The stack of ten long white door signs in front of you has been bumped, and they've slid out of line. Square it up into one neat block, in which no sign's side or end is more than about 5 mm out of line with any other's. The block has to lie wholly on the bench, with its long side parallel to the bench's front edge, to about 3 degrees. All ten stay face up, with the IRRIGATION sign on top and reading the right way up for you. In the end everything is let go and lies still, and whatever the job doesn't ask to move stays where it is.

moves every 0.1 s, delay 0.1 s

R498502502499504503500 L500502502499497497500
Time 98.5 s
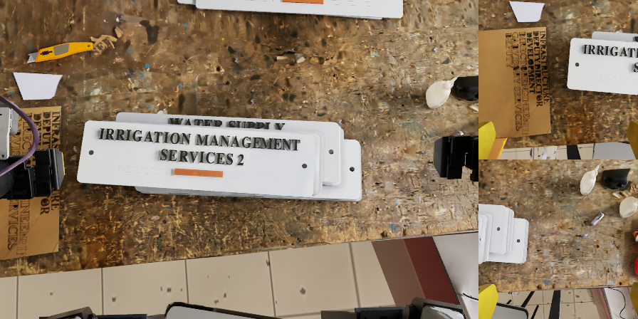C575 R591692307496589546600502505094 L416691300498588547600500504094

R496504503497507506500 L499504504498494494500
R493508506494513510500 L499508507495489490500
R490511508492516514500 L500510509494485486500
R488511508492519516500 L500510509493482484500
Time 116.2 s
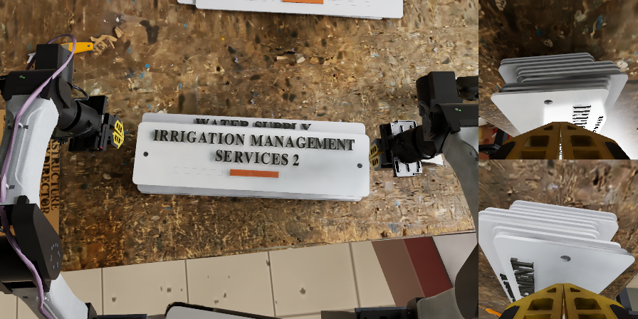C575 R562741314460591502512508401000 L443738324542591499508497600000

R469492492514488499500 L482506504499502512500
R468491496516489499500 L481509505498502513500
R469492497515490498500 L480509506498502513500
R468492497516491498500 L481509506498502513500
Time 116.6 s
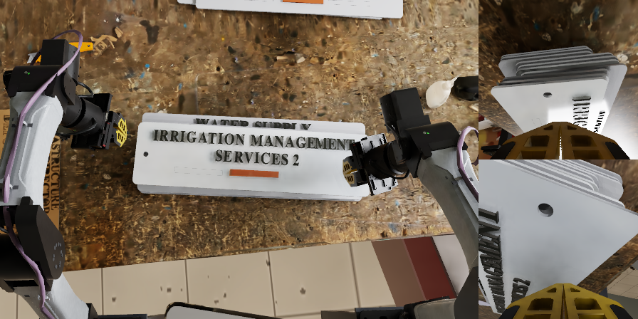C575 R549741307459591503529516406000 L444737325540592498512497599000

R468493498516492498500 L481509506498501513500
R468493498516492498500 L481509506498501513500
R466492500516492499500 L480509506498501513540
R465491501517493499500 L480510506498502513540
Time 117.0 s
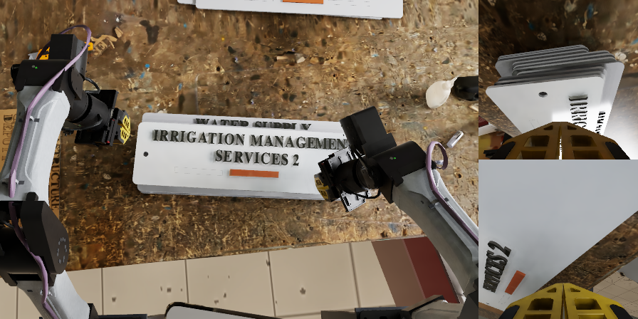C575 R536742302459591505544525414000 L445737326537593497515497599008

R465491501517493499500 L480509506498502513540
R465490501517493499500 L480509507499502513540
R464490502517493499500 L481509507499502513540
R464490502517494499500 L480509507499502513529
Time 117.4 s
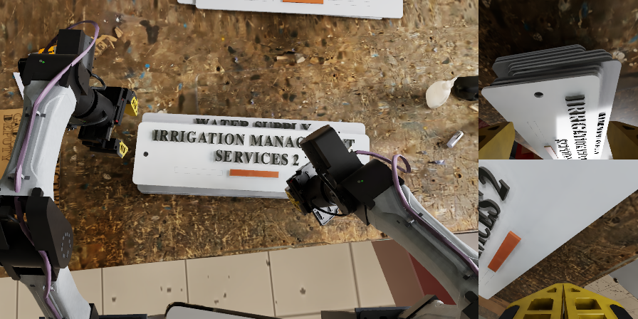C575 R523742297459591509556533424000 L447737327534594495519498598074

R462491503517494499500 L480509507498502513513
R461492504517494499500 L480509507498502513505
R459491507517494499500 L480509507498502513500
R457487508518493500500 L480509506498502513500
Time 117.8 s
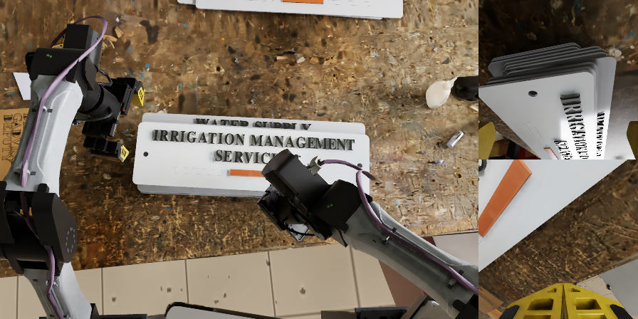C575 R511743290460591512567538437000 L448737329532595494522499598094

R455485509518493501500 L480509507498502513500
R455485508518493501500 L480509507499502513500
R455486506518492500500 L480509507499502513500
R454486505519492500500 L480509507499502513500
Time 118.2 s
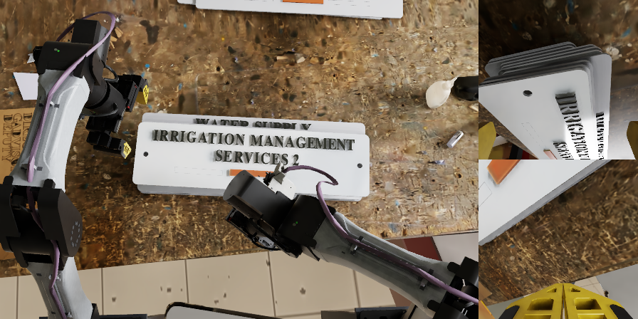C575 R497743286461590517576542450000 L450737330529595493525500597094

R455486506519491500500 L480509507498502513500
R455486506519491500500 L480509508498502513500
R454486506518491500500 L479509507498502513500
R455486505518491500500 L479509506498502513500
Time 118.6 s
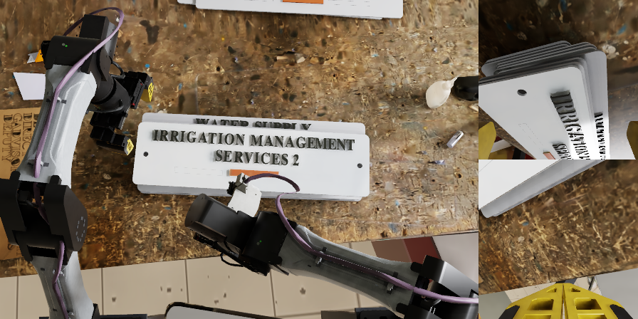C575 R484743282460589522583545466000 L451737332527596492528501596094

R455486504518490499500 L479509506498502513500
R455487504518490499500 L479509507498503513500
R458487504518491498500 L479509507498503513500
R463498504517491497500 L479519506498502513500
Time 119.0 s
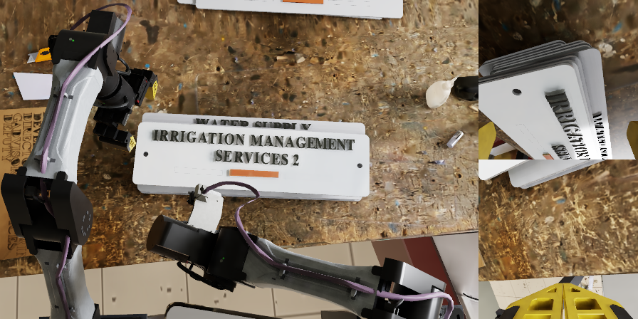C575 R469743278458587527587547483000 L452737333524597490531502595094

R467508504517491496500 L478528505498502513500
R474512507515492496500 L478531505499502513500
R482517511513496499500 L477541506499501512500
R487515515510499502500 L476545508500500511500
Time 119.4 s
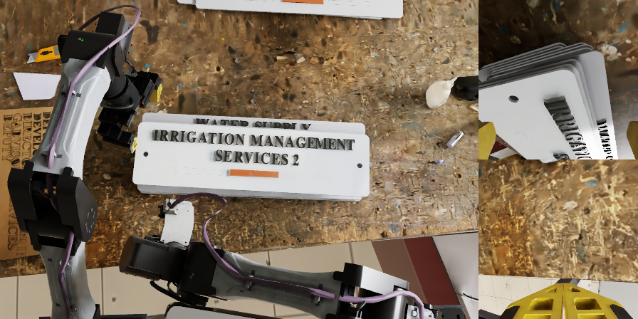C575 R460749274461587530591542498000 L453741333521597488534504594094

R490513517509501505500 L476545509501500511500
R493516516507502504500 L476541510502500511500
R494515515506502503500 L476534511503500510500
R493511515506502503500 L476529510503500510500
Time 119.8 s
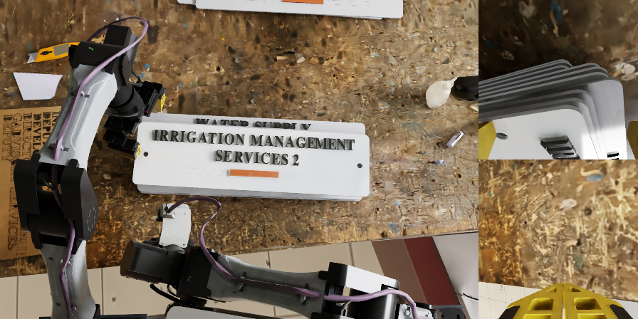C575 R459756274460586532591542501000 L453751332521597486535506594094

R493507514506502504500 L476532509502500510500
R494505514506502504500 L476534509501500510500
R495505514506503503500 L476537509501500510500
R495505514506503502500 L477540509501500510500
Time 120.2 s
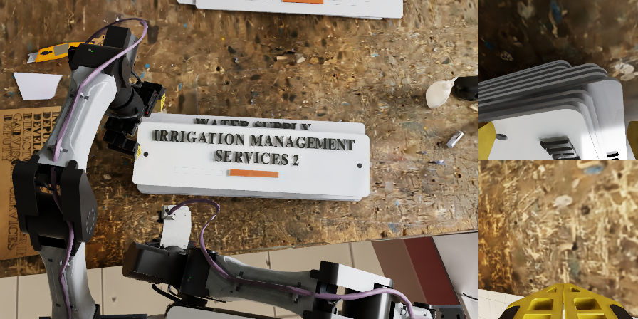C575 R459760275459585532590543502000 L453751332521597487535505594094

R496505514506503502500 L477543509500500510500
R497505513505502502500 L476545509500499511500
R497502513505502502500 L476545509499499511500
R496499513505502502500 L476545509499500511500
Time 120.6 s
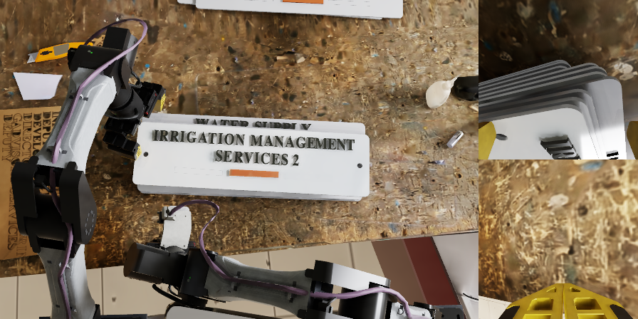C575 R459763275459585533590543502000 L453751332521597488535504594094

R496497513505502502500 L477545509499499511500
R496497513505502502500 L476545509499499511500
R497497513505502502500 L476545509499499511500
R497497513505503502500 L476545509499499511500
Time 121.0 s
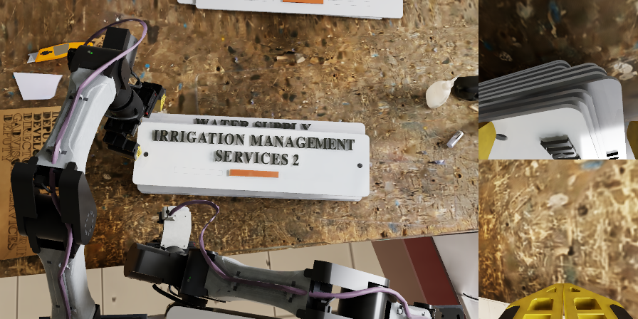C575 R458763275459585533590543502000 L453751332521597488535504594094

R498497512504503502500 L476545509499499511500
R499498509503502501500 L477545509499499511500
R499499506 L477545509499499511500
R500499504 L477545509499499511500
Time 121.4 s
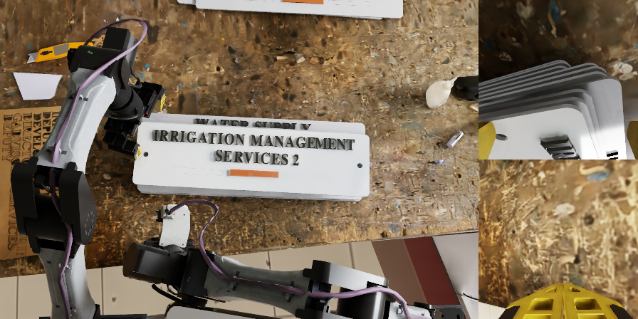C575 R457762277458583536590544503000 L453751332521597489535504594094

R500499503 L476545509499499511500
L476545509499499511500
L476545509499499511500
L477545509499499511500
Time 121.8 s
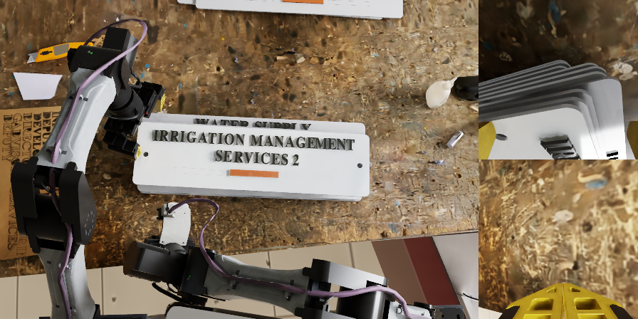C575 R458763278458583537590544502000 L453751332521597489535504594094

L477545509499499511500
L476545509499499511500
L477545509499500511500
L476545509499499511500
L476527509499499511500
L476510508499499511500
L474496510499500511500
L472483512500500511500
L467481511500499510500
L463487507498499510500
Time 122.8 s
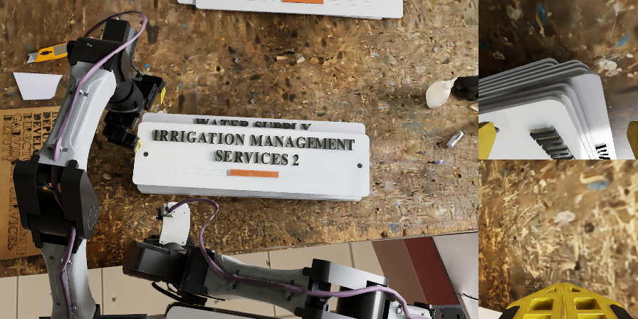C575 R457762278458583537590544502000 L453746336521597490535502594094

L464506502496499511500
L465521500495498511500
L467534499496498511500
L470540500497499511500
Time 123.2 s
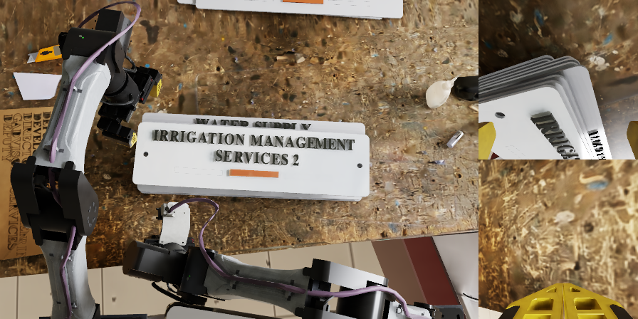C575 R458762278458583537590544502000 L452744336521597489536503593094

L471540505499499510500
L471532509502498510500
L471529510502498510500
L471529509502498510500
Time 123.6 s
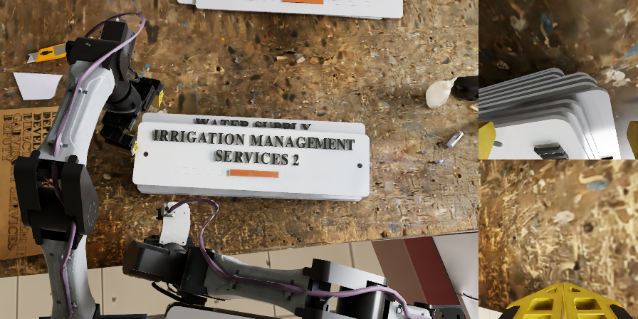C575 R458762278458583537590544502000 L452751335520597486536505593094

L471531508501498510500
L471534507500498510500
L471537507500498511500
L471540507500498511500
